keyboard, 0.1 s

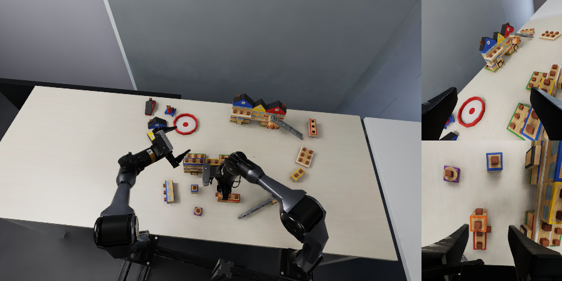R 67 938 359, -17 98 3, 9 -1 100, 55. L -97 820 490, 71 29 64, 52 39 -76, 97. Camera 1056, 2 86 51, 100 -3 0

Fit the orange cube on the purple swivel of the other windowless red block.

R> f3 s3 l1 x1
